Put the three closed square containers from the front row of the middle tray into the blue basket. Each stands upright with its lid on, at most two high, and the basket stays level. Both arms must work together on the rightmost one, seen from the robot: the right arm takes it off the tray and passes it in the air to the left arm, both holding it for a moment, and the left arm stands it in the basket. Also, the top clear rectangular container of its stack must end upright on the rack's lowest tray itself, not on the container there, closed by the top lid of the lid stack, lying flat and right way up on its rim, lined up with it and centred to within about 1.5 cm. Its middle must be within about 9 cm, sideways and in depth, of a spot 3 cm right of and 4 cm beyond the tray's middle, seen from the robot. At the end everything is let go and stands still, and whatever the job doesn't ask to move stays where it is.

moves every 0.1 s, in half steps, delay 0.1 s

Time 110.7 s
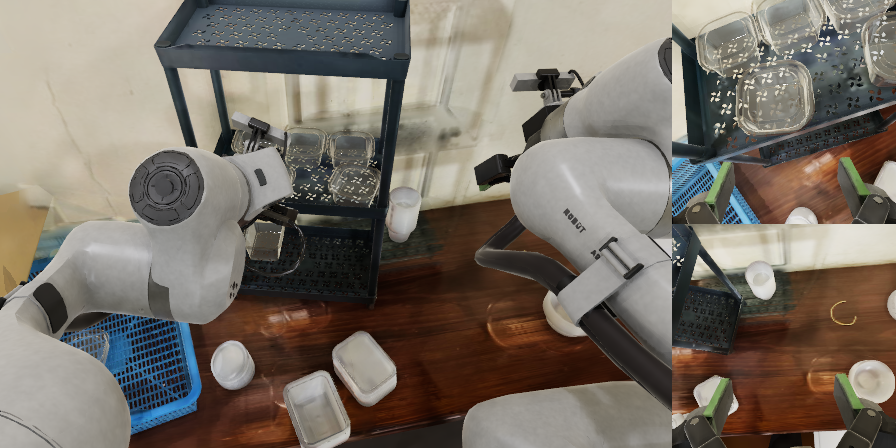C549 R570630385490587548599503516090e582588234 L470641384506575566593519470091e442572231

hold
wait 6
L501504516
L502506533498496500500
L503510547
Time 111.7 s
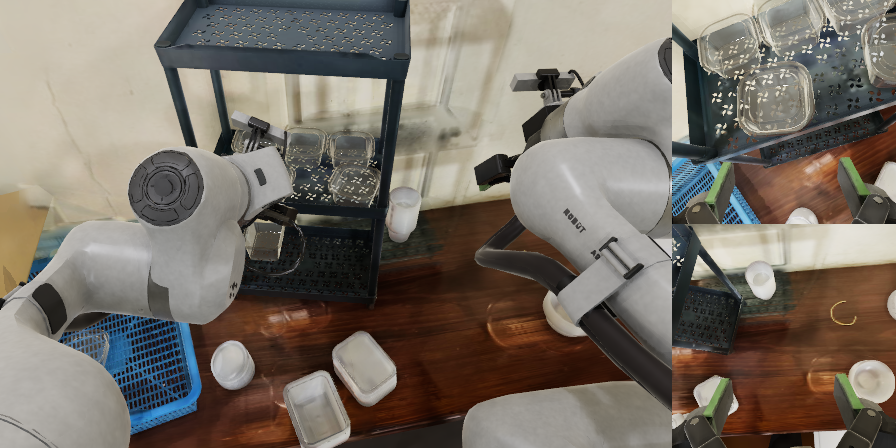C549 R570630385490587548599503516090e582588234 L470640384506574566593519470091e443572231

L504512560498494500500
L508516563
L512516564
L514516560
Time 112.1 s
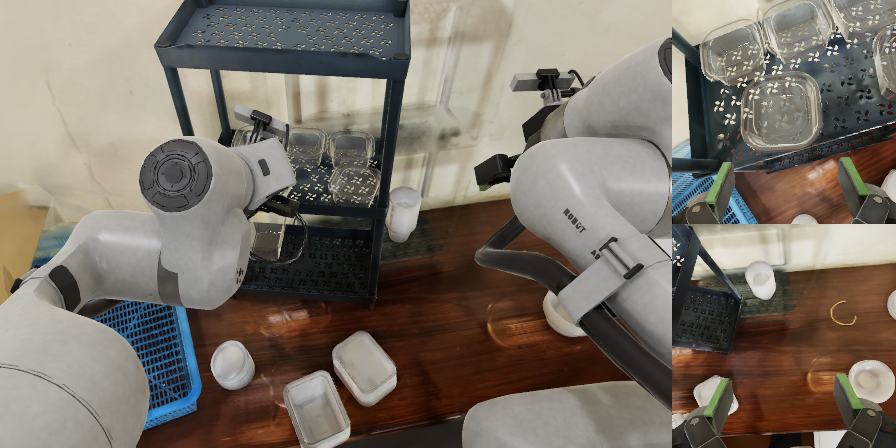C549 R570630385490587548599503516090e582588234 L470641389505575566594519471091e445571236

L515514556
L516512554
L514510552
L514510550
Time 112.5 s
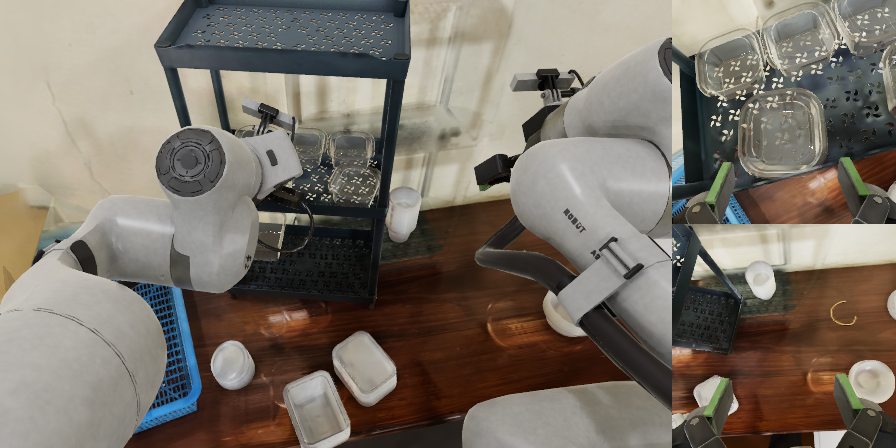C549 R570630385490587548599503516090e582588234 L472643394505575566594519471091e446569243

L513508547
L513508546
L511508545
L509506536
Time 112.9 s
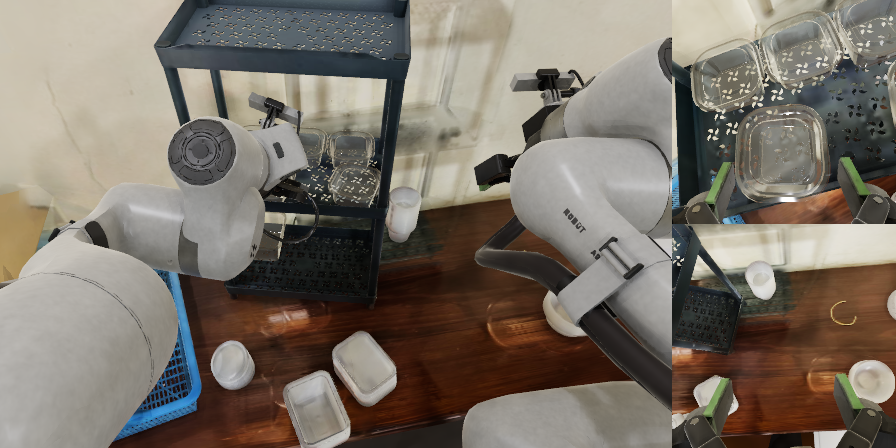C549 R570630385490587548599503516090e582588234 L473644399505575566594519471091e447567249

L507504528
L500504522
L494504519
L490504518
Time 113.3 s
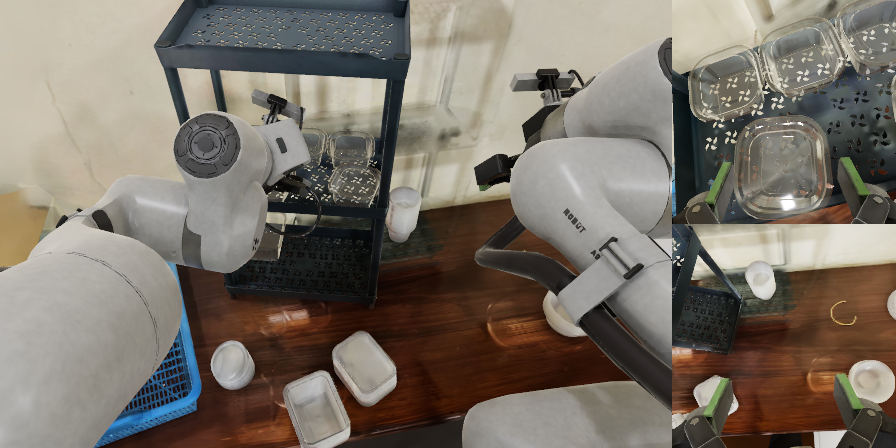C549 R570630385490587548599503516090e582588234 L474644402505575566594519472091e447567252

L487504516
L489502512
L494500511
L494502509500500498500
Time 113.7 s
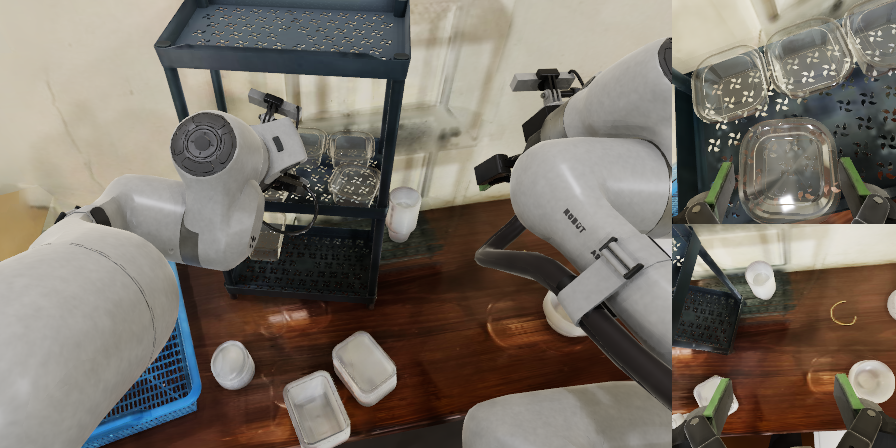C549 R570630385490587548599503516090e582588234 L473645403505575566594518472091e447566254

L494504509499500496500
L494506509498500491500
L496508507496500489500
L499510506496502487500
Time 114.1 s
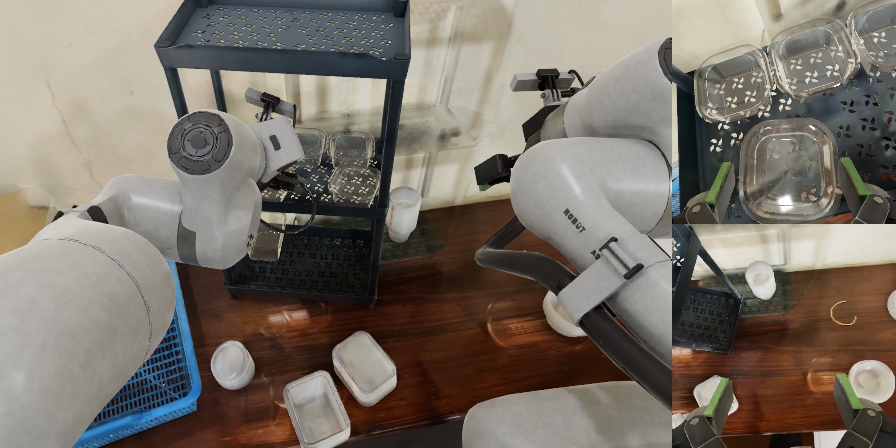C549 R570630385490587548599503516090e582588234 L472645403505575566595518473091e446566254

L501510504496502487500
L504510503496502487500
L504510501497502485500
L504510501495504485500
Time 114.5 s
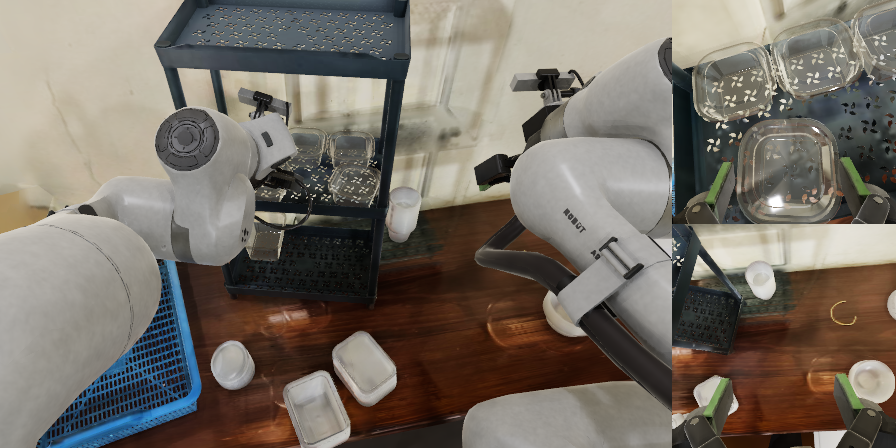C549 R570630385490587548599503516090e582588234 L471646404509576564596511473091e443565256

L504510501495504485500
L504512501495504485500
L504512499495502485500
L504510499496502489500
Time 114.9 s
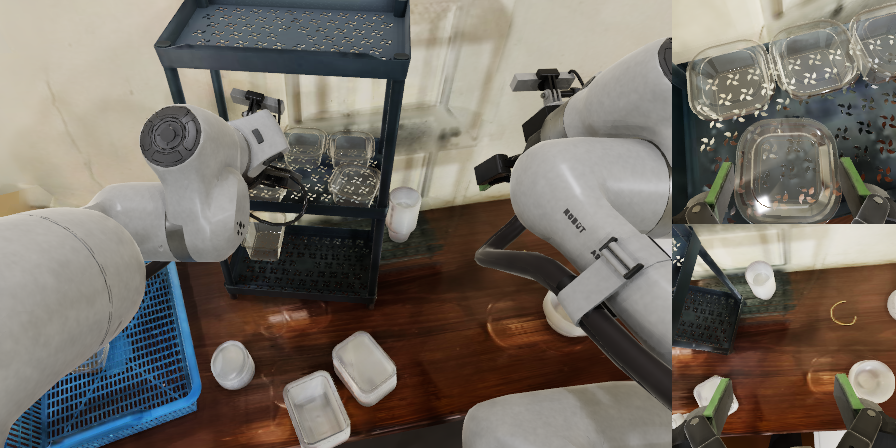C549 R570630385490587548599503516090e582588234 L472646404514576563596505473091e440564258

L504508501499502494500
L504506501501502496484
L502506500500502498484
L502506500500502498486
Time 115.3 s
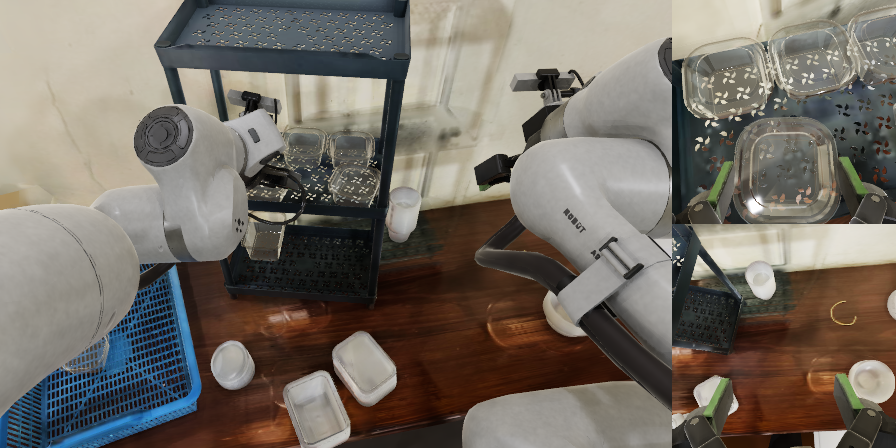C549 R570630385490587548599503516090e582588234 L472647404517576562596501473089e438563259

L500506500498502498487
L500506500498502500487
L500508500
L500508500
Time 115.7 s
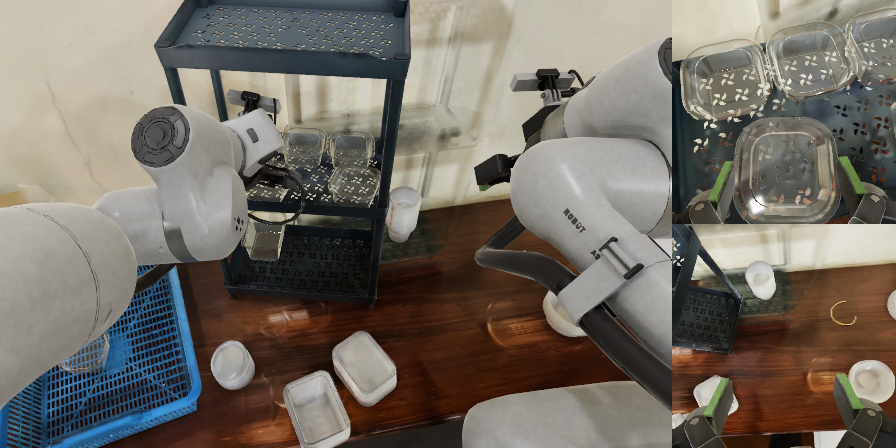C549 R570630385490587548599503516090e582588234 L472647404518576562596500472089e437563259

L500506500
L500506500
L500506500
L500484502
L499460504
L499438506
L498416508
L497424504
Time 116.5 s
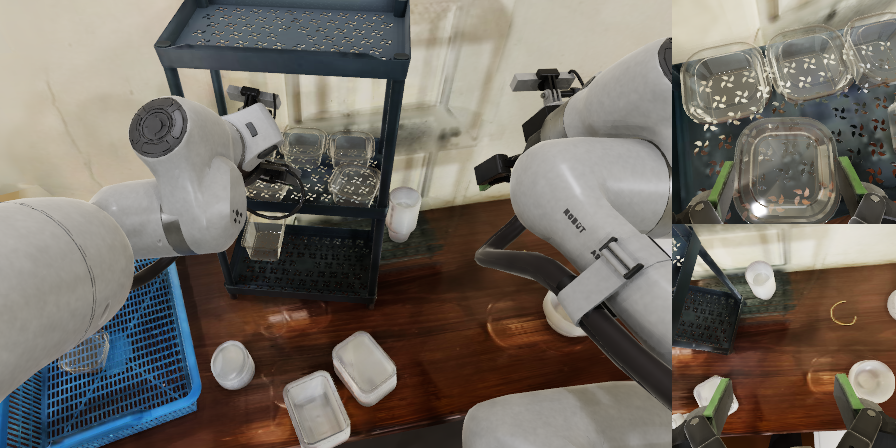C549 R570630385490587548599503516090e582588234 L473645404519577561596499472089e437563259

L496440499
L493460495
L491472492
L489476492503498505490
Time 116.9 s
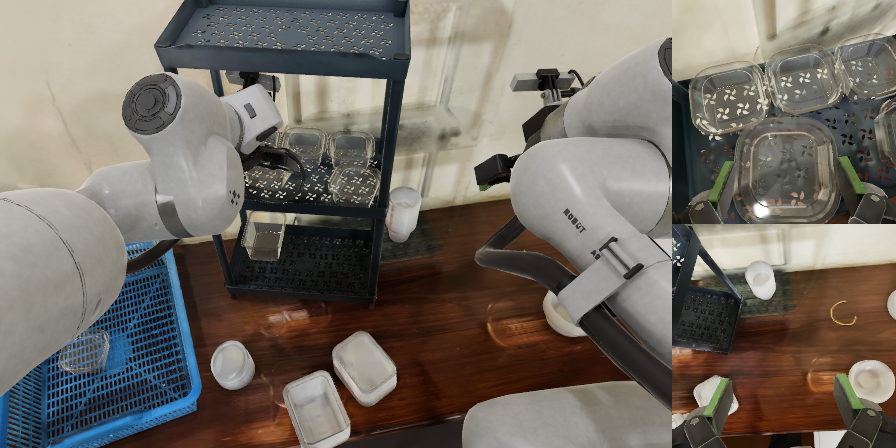C549 R570630385490587548599503516090e582588234 L474639406521577561596497471089e437563258

L489474494503498505490
L491476494
L493482495
L495490495
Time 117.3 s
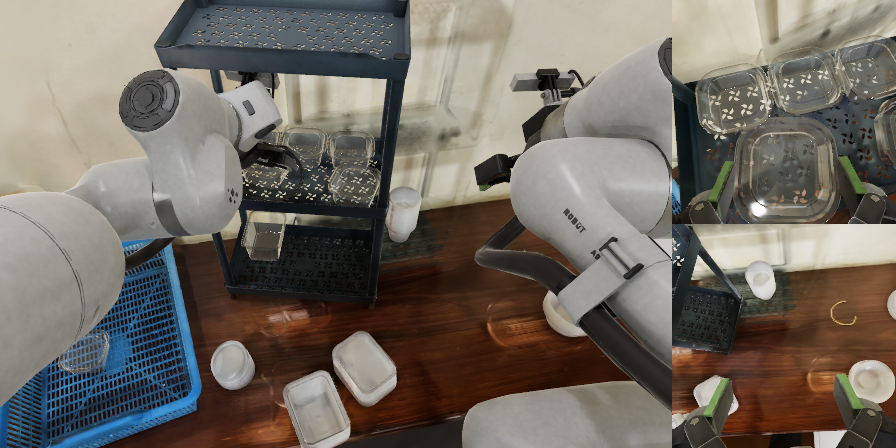C549 R570630385490587548599503516090e582588234 L473637405519576562596499471089e438563256

L498498498
L500504500
L500506502
L502508502
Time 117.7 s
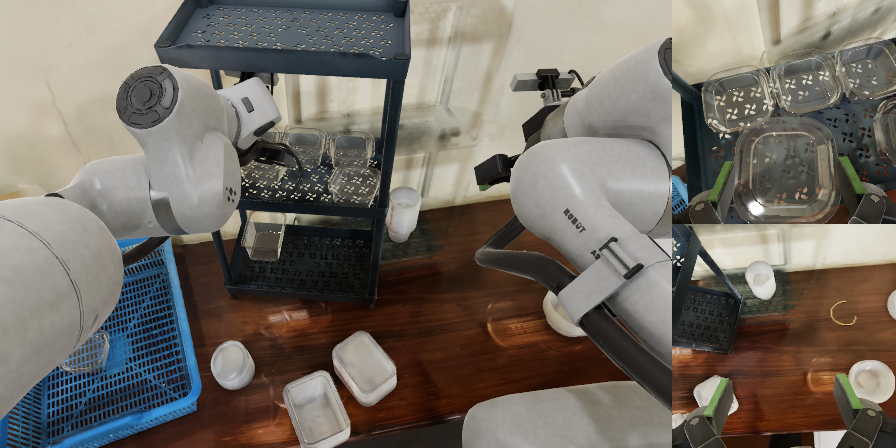C549 R570630385490587548599503516090e582588234 L472635405518576562596500471089e438564254

L502508500
L502508500
L502506500
L504504503
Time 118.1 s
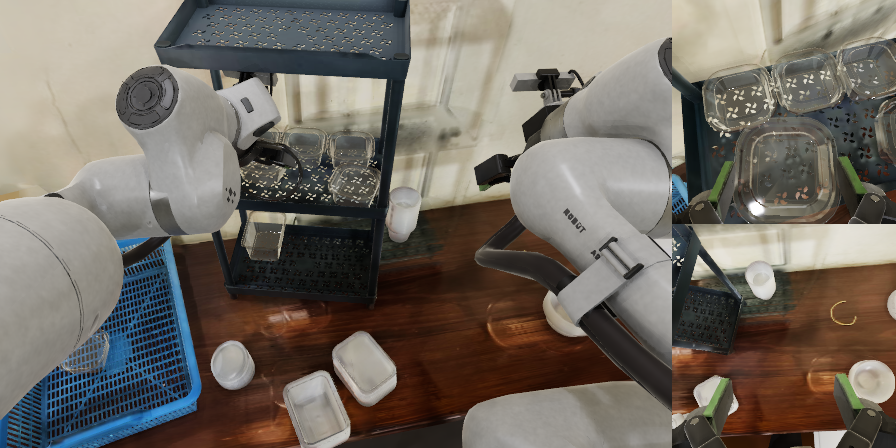C549 R570630385490587548599503516090e582588234 L472635405518576562596500472089e438564254

L504502503
L504502503
hold
L502498502
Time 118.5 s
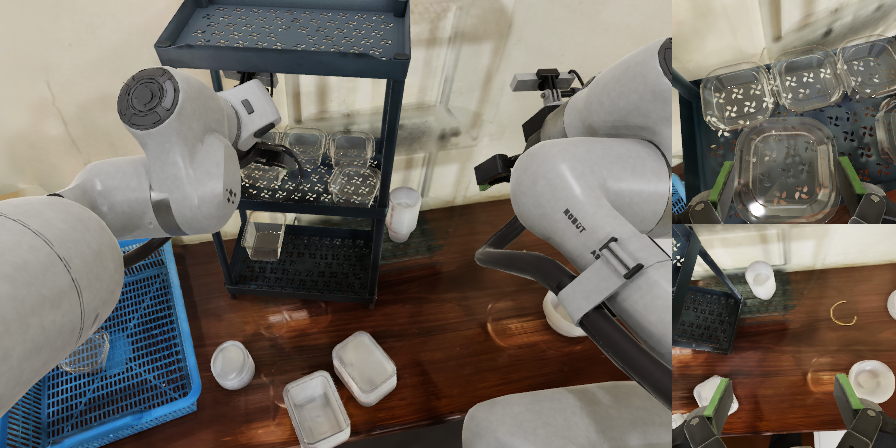C549 R570630385490587548599503516090e582588234 L472636405518577561596500472089e438564255

L502496502
L502496502
L502496502
hold
hold
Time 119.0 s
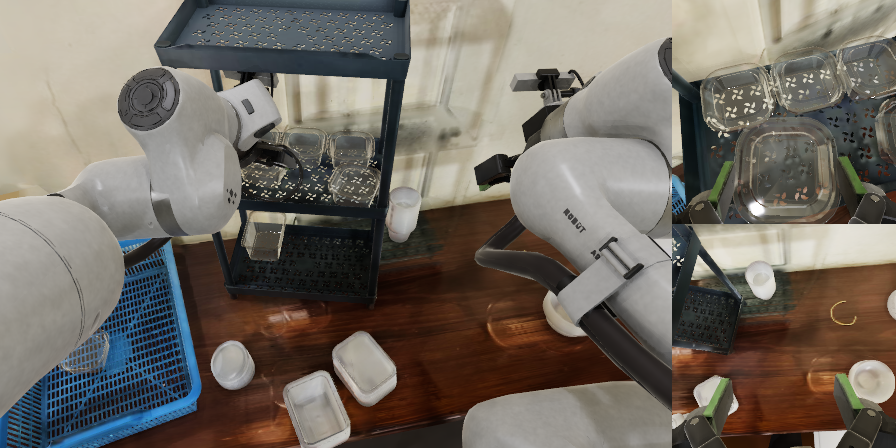C549 R570630385490587548599503516090e582588234 L472636405518576562596500472089e438564255

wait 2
R484502509495500507500 L499498484
R468502516491500515500 L498496469
R443506527482500527481 L495496454
R423508538475500534481 L491494441
R412512543467500540465 L486492426
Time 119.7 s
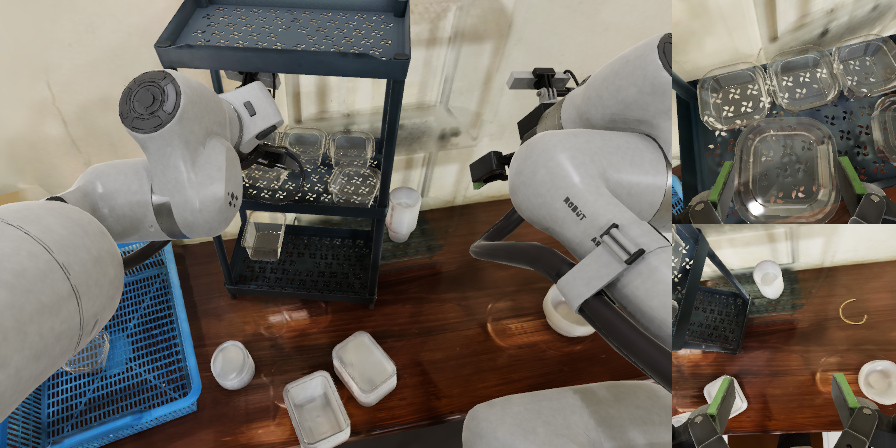C549 R567631386486587547598507516087e582586236 L473636404519576562596500471089e438564254

R407516547463500544476 L484492415
R411520545462500545460 L482494409
R416522542464500546460 L480494408
R421524537468498547469 L480494408
